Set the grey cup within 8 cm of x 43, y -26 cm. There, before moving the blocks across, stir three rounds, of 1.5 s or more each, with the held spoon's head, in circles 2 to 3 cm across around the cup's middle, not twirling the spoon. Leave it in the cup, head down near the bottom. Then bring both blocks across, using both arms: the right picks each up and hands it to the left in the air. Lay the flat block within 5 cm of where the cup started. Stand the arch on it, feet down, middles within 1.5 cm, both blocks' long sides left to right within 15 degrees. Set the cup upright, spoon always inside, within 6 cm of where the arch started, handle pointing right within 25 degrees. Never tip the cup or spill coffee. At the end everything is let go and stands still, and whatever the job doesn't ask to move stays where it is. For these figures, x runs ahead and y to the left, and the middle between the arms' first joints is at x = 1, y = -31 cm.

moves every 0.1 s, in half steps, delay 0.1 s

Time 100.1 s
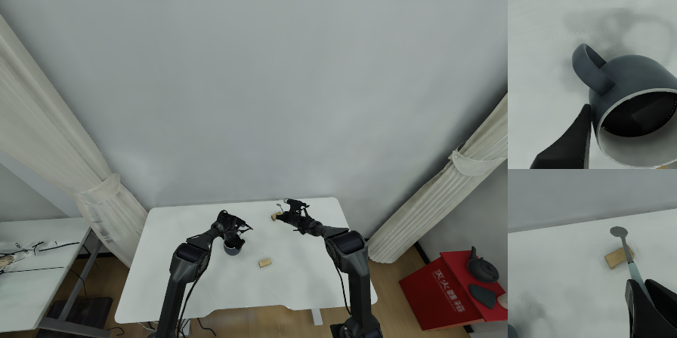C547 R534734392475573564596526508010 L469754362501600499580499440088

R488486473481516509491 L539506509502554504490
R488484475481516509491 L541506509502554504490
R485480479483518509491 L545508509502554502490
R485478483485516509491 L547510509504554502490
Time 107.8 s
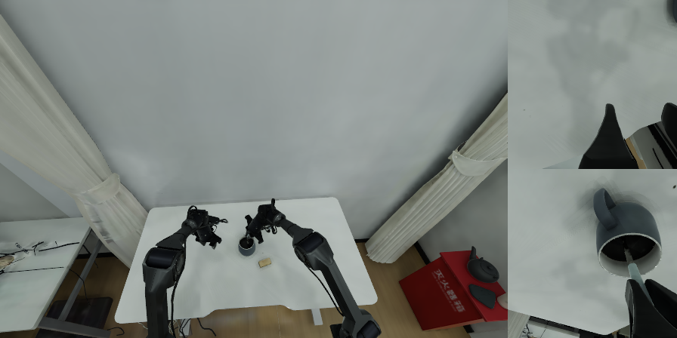C547 R487744366461592493548514414010 L443740353505599489594491467049

R486502493496500500491
R485502485
R488504475
R488504471
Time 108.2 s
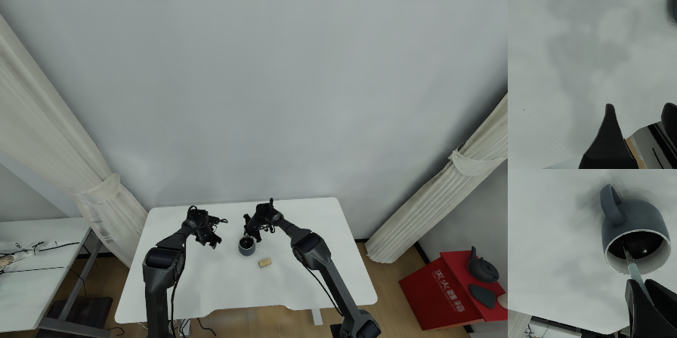C547 R485744366461592493548513413010 L443740353505599489594491467049

R498502468
R506494472
R513488481
R517486485
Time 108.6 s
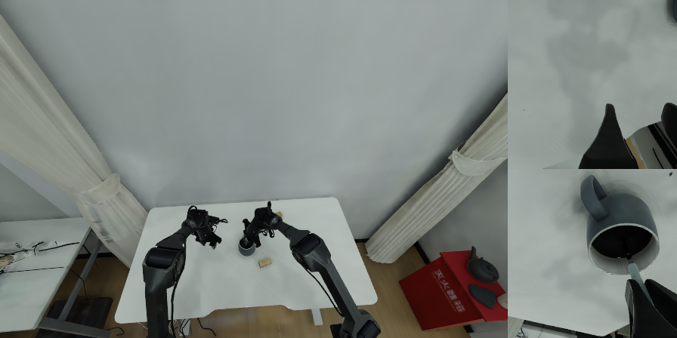C547 R485746361463593490548510413010 L443740353505599489594491467049

R523488494
R526488502
R525488512
R525488522
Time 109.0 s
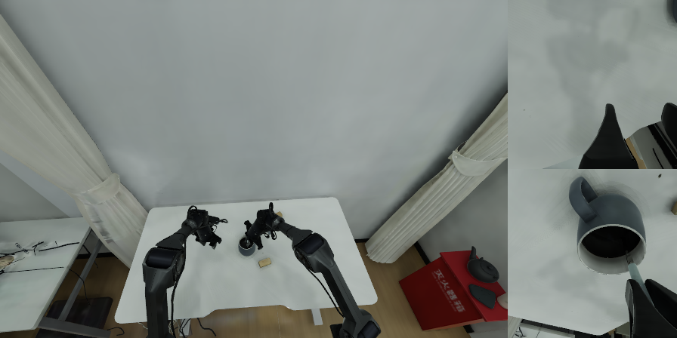C547 R488746359463592490549511413010 L443740353505599489594491467049

R518488527
R510488529
R500490528
R495500520
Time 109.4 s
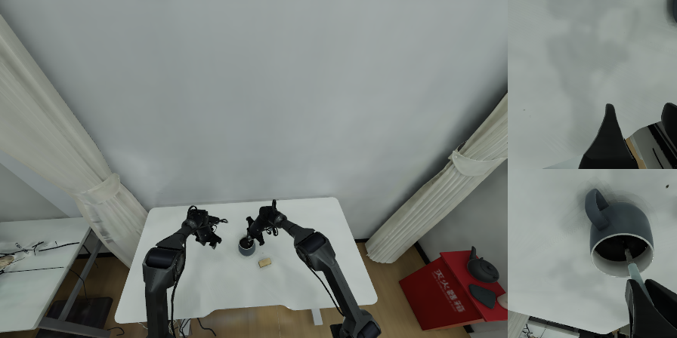C547 R489744364461592493548514413010 L443740353505599489594491467049

R491502509
R488504503
R486502493
R485502487
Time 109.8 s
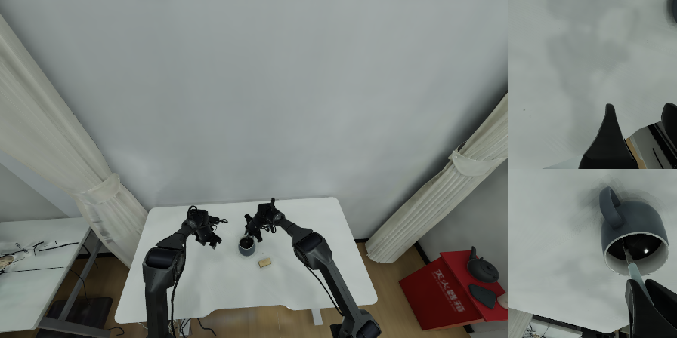C547 R486744367460592493547514413010 L443740353505599489594491467049

R486502475
R490502469
R502504468
R510498471
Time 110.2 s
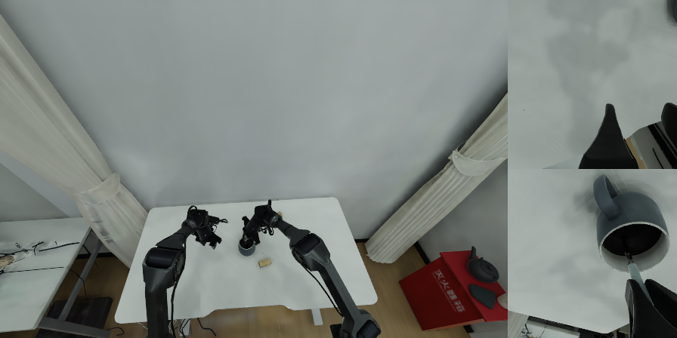C547 R484745363462592491548511413010 L443740353505599489594491467049

R515490481
R519486487
R522486496
R526488502
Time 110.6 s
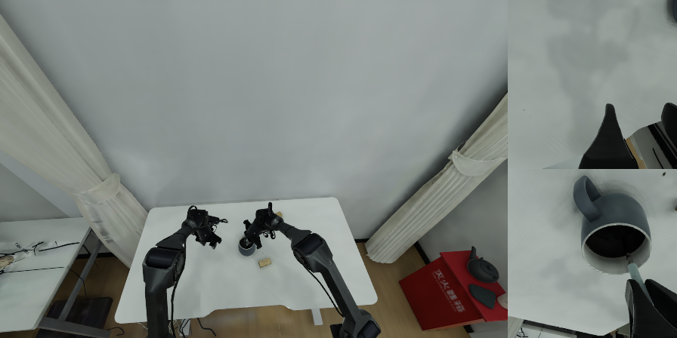C547 R486746359463592491548510413010 L443740353505599489594491467049

R525488512
R525488522
R518488527
R510488531
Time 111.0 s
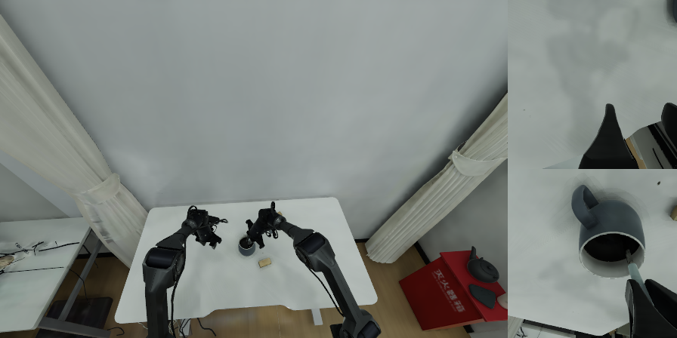C547 R489746361462592491548512413010 L443740353505599489594491467049

R500492526
R495500520
R491504509
R488502503
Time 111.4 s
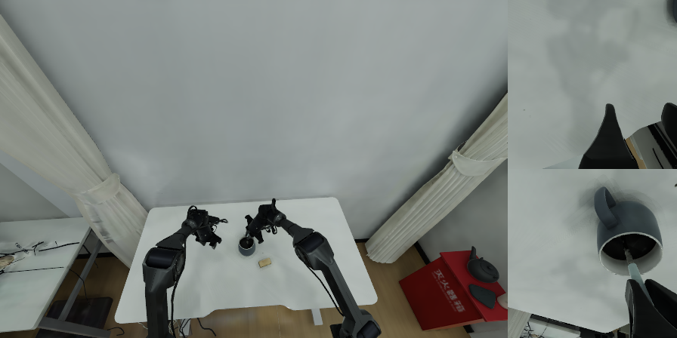C547 R487744366460591493548514413010 L443740353505599489594491467049

R486502493
R485502487
R486502475
R490502469
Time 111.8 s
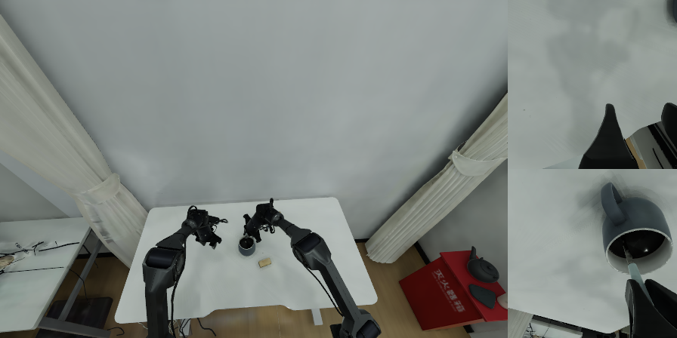C547 R485744366461592493547514413010 L443740353505599489594491467049

R502502468
R510498471
R515490481
R519486487
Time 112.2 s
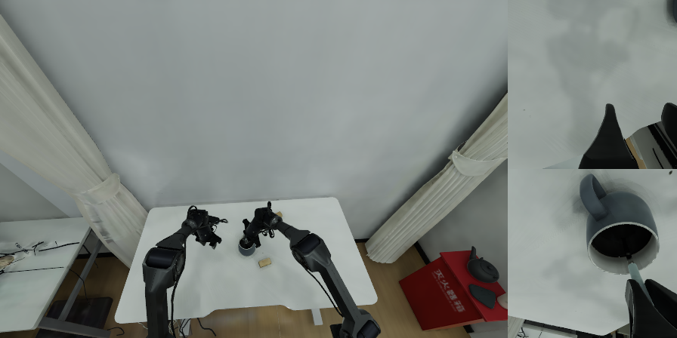C547 R485746360463592490548510413010 L443740353505599489594491467049

R522488496
R526488502
R525488512
R525488522
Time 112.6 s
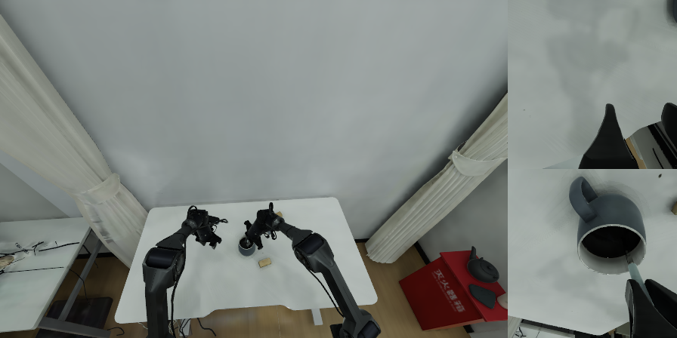C547 R488746359463592490549511413010 L443740353505599489594491467049

R518488527
R510486529
R500492526
R495500520
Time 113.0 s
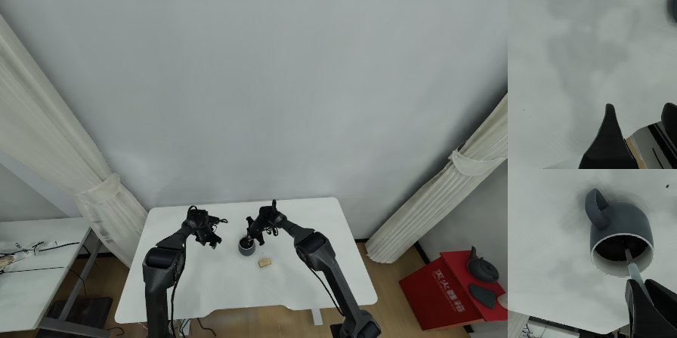C547 R489744364461592493548514413010 L443740353505599489594491467049

R491504509
R492504503
R494502498
R494502494
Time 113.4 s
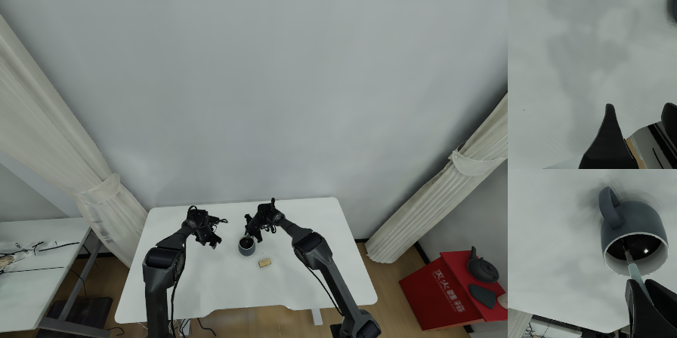C547 R486744367460592493547514413010 L443740353505599489594491467049

R491502487
R489502483
R493502485
R499502490
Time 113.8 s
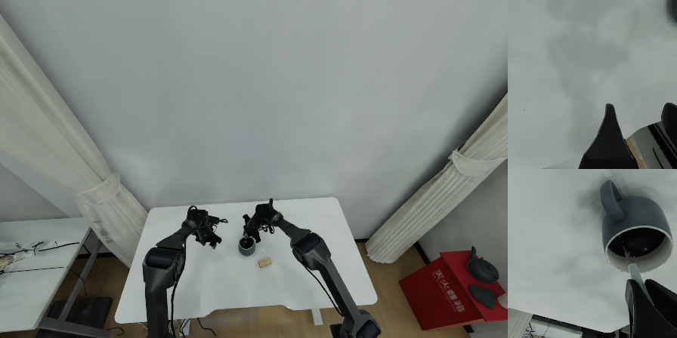C547 R484744366460592493547514413010 L443740353505599489594491467049

R504502494
R506502496
R506502496
R506502496
R504502498
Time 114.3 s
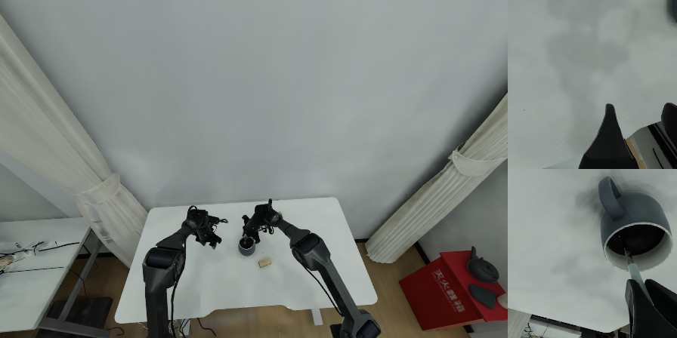C547 R484744365461592492548513413010 L443740353505599489594491467049

hold
hold
hold
hold
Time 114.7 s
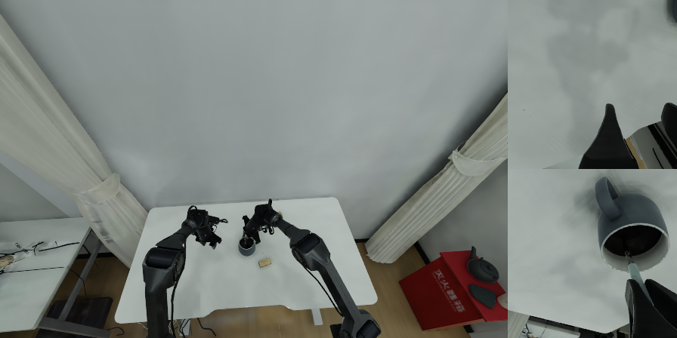C547 R484744365461592492548512413010 L443740353505599489594491467049

hold
R498500496507498492491
R495502492511494487491
R489506487516492477491
R483504483520490473491
R479504482524490472491
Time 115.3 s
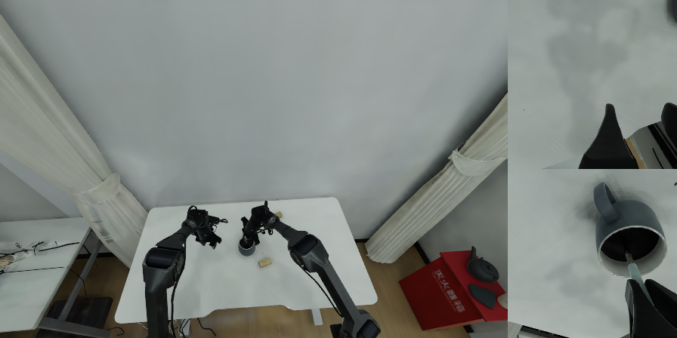C547 R484745363470595496552513415010 L443740353505599489594491467049

R483510479524488470491
R485514481522488468491
R487516481522488468491
R493516483520492471491
